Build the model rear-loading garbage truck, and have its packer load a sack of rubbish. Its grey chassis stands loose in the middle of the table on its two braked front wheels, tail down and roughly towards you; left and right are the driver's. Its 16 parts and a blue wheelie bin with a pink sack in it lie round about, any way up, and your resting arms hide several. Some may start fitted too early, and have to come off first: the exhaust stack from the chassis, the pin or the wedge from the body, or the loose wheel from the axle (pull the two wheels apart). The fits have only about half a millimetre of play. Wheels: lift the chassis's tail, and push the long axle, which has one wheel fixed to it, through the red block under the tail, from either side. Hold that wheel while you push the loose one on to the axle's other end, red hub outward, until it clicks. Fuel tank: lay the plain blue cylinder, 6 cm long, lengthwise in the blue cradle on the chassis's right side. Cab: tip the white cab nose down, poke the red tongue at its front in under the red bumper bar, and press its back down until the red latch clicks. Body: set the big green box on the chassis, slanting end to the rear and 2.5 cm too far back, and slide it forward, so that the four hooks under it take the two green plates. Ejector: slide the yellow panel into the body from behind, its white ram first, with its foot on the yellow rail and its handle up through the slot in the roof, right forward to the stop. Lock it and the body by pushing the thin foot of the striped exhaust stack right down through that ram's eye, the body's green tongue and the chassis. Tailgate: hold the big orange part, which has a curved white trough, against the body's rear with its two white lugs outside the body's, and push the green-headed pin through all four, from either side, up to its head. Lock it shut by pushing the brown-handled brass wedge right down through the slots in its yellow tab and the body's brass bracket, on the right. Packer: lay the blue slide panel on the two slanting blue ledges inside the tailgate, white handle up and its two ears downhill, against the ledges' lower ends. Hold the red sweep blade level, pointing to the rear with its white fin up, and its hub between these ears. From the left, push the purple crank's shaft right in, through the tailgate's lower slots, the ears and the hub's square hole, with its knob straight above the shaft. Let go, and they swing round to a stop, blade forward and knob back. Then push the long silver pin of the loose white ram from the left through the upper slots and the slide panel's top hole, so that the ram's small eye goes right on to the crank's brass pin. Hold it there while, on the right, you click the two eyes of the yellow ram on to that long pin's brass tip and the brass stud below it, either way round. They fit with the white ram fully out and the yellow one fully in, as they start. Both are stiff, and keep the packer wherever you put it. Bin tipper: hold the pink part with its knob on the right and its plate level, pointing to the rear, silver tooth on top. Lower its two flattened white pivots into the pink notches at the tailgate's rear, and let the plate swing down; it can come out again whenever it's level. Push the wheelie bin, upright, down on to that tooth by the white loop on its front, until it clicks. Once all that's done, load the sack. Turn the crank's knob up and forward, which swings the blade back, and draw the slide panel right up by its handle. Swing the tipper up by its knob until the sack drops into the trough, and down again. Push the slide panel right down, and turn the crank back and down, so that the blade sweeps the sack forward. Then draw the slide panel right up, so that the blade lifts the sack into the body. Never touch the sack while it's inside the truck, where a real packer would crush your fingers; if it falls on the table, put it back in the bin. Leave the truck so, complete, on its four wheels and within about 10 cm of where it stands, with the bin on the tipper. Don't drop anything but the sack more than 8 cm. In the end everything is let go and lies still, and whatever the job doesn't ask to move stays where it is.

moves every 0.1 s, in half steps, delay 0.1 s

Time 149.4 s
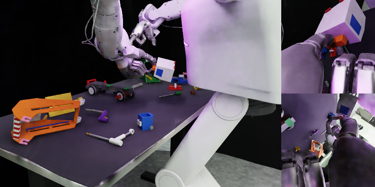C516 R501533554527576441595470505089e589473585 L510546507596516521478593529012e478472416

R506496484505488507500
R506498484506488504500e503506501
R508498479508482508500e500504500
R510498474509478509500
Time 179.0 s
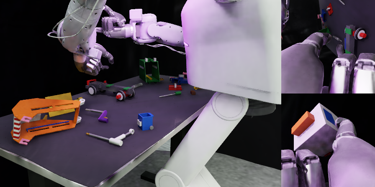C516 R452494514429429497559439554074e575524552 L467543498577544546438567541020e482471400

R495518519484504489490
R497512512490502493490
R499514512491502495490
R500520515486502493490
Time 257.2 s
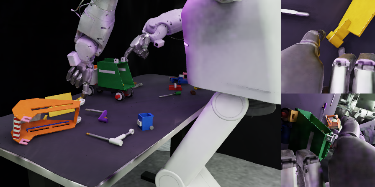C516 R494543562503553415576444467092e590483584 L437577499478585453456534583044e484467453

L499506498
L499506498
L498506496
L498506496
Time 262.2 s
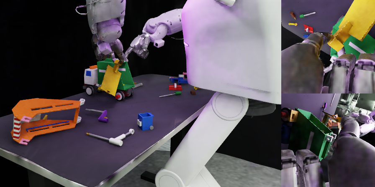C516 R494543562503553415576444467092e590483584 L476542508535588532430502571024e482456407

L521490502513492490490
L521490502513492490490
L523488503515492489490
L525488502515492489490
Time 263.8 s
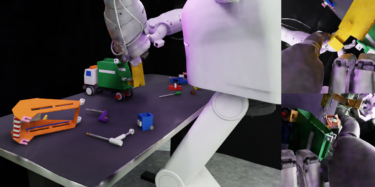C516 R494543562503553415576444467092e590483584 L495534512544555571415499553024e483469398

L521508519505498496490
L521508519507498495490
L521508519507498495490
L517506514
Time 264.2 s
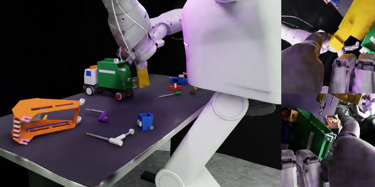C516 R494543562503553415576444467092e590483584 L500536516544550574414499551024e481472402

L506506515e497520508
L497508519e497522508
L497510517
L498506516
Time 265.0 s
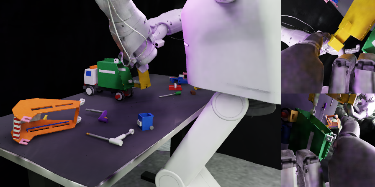C516 R494543562503553415576444467092e590483584 L499539522544550574414499551024e480476408

L496502506e502518495
L493502503
L493500505
L493500505
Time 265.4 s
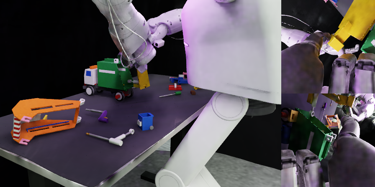C516 R494543562503553415576444467092e590483584 L498539523544550574414499551024e480478408

L495500504
L495500504
L495500504
L493500505e502512495
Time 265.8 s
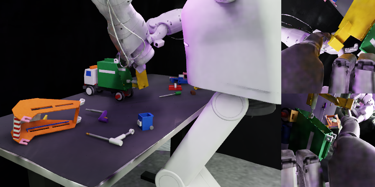C516 R494543562503553415576444467092e590483584 L497539524544550574414499551024e480478408

L493500505e502512495
L495502502
L495500504
L495500504
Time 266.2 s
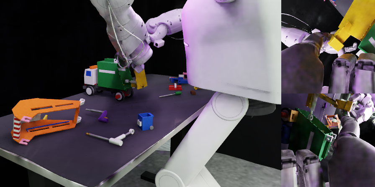C516 R494543562503553415576444467092e590483584 L495539525544550574414499551024e480479408

L495500504
L497500503
hold
hold
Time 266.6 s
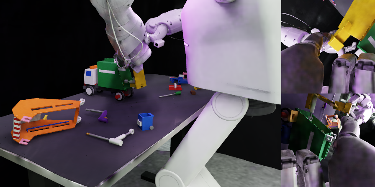C516 R494543562503553415576444467092e590483584 L494539525544550574414499551024e480480408

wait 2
L499500503500498500490
L495502504
L493502505500496500490
L496502502
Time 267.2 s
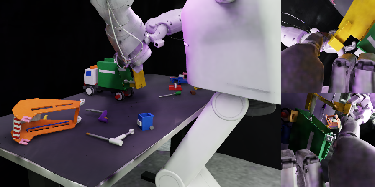C516 R494543562503553415576444467092e590483584 L494539526543550575414499550024e479480409

L496502502
L495502504
L493502505500498500490
L497502503
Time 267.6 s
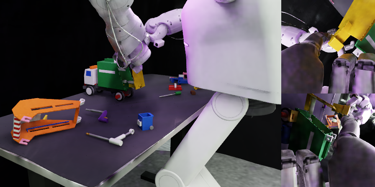C516 R494543562503553415576444467092e590483584 L493540527543550575413499549024e479480409

hold
hold
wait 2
L498500501498498501490
L497500499
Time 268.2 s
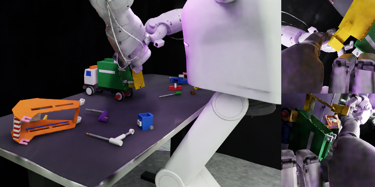C516 R494543562503553415576444467092e590483584 L493540527542551576412500548024e479480410

L498498501
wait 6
L498500501
L496502502
L493502503
L493500505
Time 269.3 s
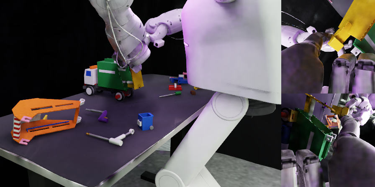C516 R494543562503553415576444467092e590483584 L492540527541551576412499548024e479480410

L497500503
L497502503
L495502502
L493500503
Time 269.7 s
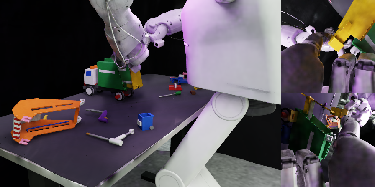C516 R494543562503553415576444467092e590483584 L491540528541551575412499548024e479480411

L493500505
L495502504
L495502502
L495500502
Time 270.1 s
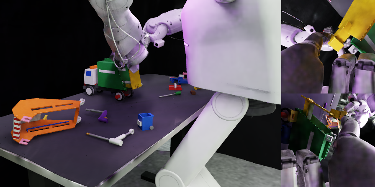C516 R494543562503553415576444467092e590483584 L489540529541551575412499548024e479480411

L497500503
L497500503
L495500502
L493500503
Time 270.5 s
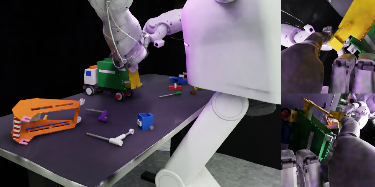C516 R494543562503553415576444467092e590483584 L488540529541551575412499548024e479480412

L495502502
L497502503
L495500504
L493500503
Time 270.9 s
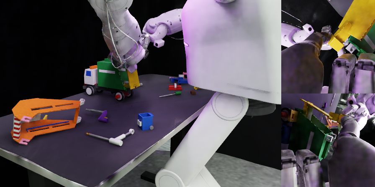C516 R494543562503553415576444467092e590483584 L487540530541551575412499548024e479481412

L495500502
L495500504
L495500504
L495500502
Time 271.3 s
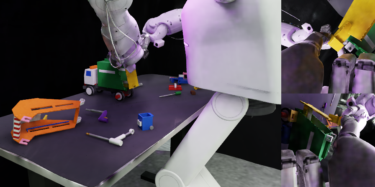C516 R494543562503553415576444467092e590483584 L486540531541551576412499548024e479481413

L495500502
L495500504
L493502505
L493500503
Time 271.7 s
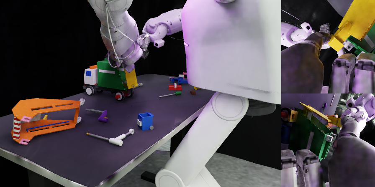C516 R494543562503553415576444467092e590483584 L485540532541551576412499548024e479481413

L495500502
L495500502
L495500504
L493500505
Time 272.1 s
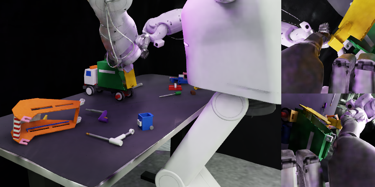C516 R494543562503553415576444467092e590483584 L484540532541551575412499548024e479481414

L495500502
hold
hold
hold
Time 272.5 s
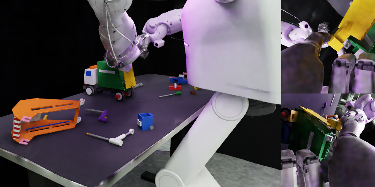C516 R494543562503553415576444467092e590483584 L483540533541551575412499548024e478481414

hold
L497500503
L493500505
L493500503
L495500502
L497500503
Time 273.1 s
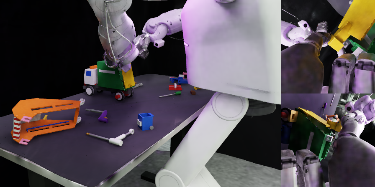C516 R494543562503553415576444467092e590483584 L482540533541551575412499548024e478481415

L497500503
L495500502
L493500503
L493500505
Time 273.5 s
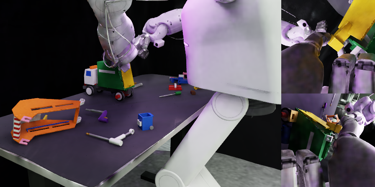C516 R494543562503553415576444467092e590483584 L480540534541551575412499548024e478481415

L497500503
L496500502
L495500502
L495500504
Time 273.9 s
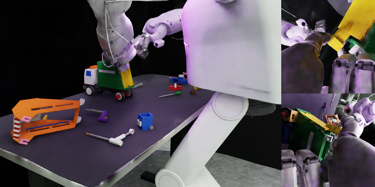C516 R494543562503553415576444467092e590483584 L479540535541551576412499548024e478481416

L495500504
L496500502
L495500502
L493500505
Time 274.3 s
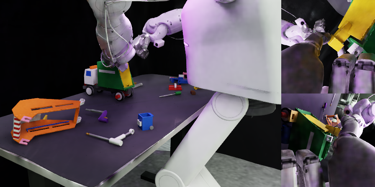C516 R494543562503553415576444467092e590483584 L479540535541551575412499548024e478481416

L495500504
L495500504
L496500502
L496500502
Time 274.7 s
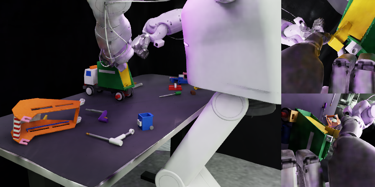C516 R494543562503553415576444467092e590483584 L477540536541551576412499548024e478482417

L495500504
L493500505
L495500504
L496500502
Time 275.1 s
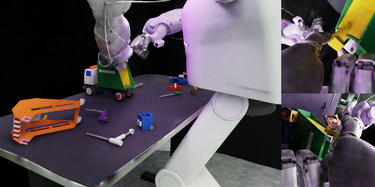C516 R494543562503553415576444467092e590483584 L476540537541551576412499548024e478482418

L496500502
L495500502
L493500505
L493500505
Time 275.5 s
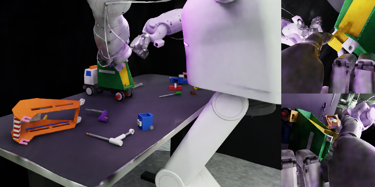C516 R494543562503553415576444467092e590483584 L475540537541551576412499548024e478482418

L497500503
L496500502
L495500502
L493500505
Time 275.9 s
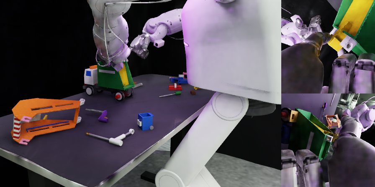C516 R494543562503553415576444467092e590483584 L474540538541551575412499548024e478482419

L493500505
hold
hold
hold
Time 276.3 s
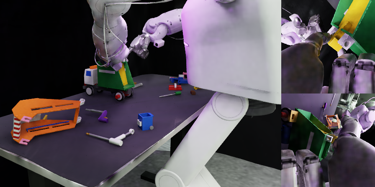C516 R494543562503553415576444467092e590483584 L473540538541551576412499548024e478482420

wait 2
L498500501
L495500502
L493500505
L493500505
L495500502
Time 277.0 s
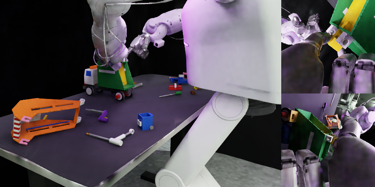C516 R494543562503553415576444467092e590483584 L472540539541551575412499548024e478482420

L495500502
L495500504
L495500504
L493500503
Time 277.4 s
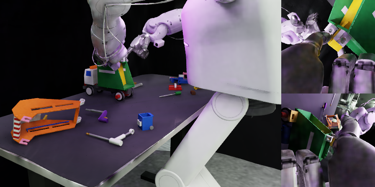C516 R494543562503553415576444467092e590483584 L471540540541551575412499548024e478482421

L495500502
L495500504
L493500505
L493500503
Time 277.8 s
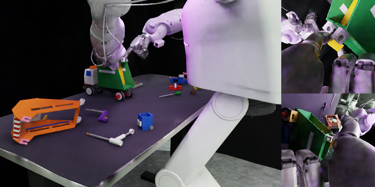C516 R494543562503553415576444467092e590483584 L469540541541551575412499548024e478483422

L495500502
L495500504
L495500504
L495500502
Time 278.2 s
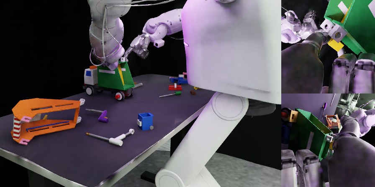C516 R494543562503553415576444467092e590483584 L468540541541551575412499548024e478483423

L493500503
L493500505
L495500504
L495500502
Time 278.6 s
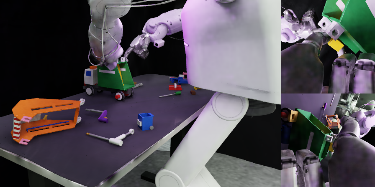C516 R494543562503553415576444467092e590483584 L467540542541551575412499548024e478483423

L495500502
L495500502
L493500505
L495500504
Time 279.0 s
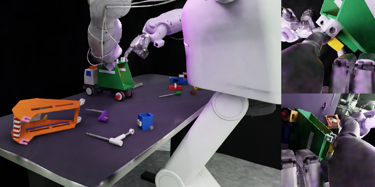C516 R494543562503553415576444467092e590483584 L466540543541551576412499548024e478483424

L495500502
L493500503
L493500505
L495500504
